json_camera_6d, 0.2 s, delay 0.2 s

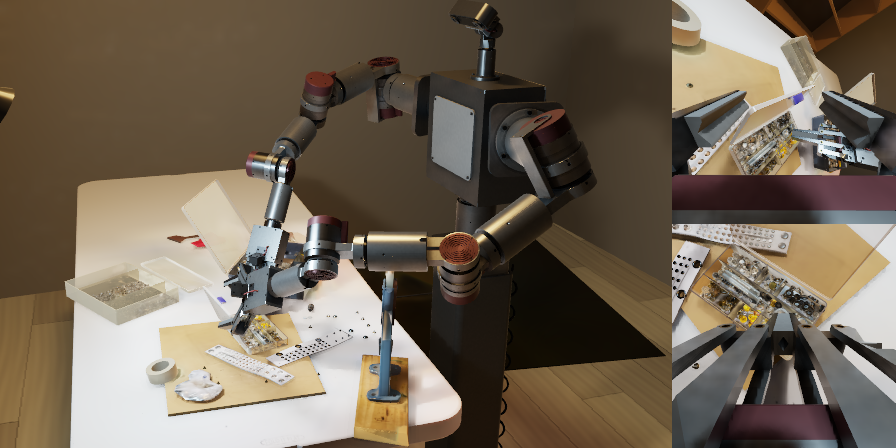R -201 203 1863, -24 96 -16, -90 -15 42, 0. L -242 177 1711, -62 26 74, 7 -92 38, 80. Camera 870, 0 -94 -34
{"right": {"position": [-0.201, 0.203, 1.863], "rotation": [-0.377, -0.242, -0.894, -0.895, -0.151, 0.419], "gripper": 0.000}, "left": {"position": [-0.242, 0.177, 1.711], "rotation": [-0.784, -0.287, -0.550, 0.068, -0.921, 0.383], "gripper": 0.080}}

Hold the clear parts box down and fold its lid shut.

{"right": {"position": [-0.201, 0.203, 1.863], "rotation": [-0.378, -0.241, -0.894, -0.895, -0.151, 0.419], "gripper": 0.000}, "left": {"position": [-0.201, 0.177, 1.724], "rotation": [-0.613, -0.763, -0.206, 0.521, -0.586, 0.621], "gripper": 0.069}}
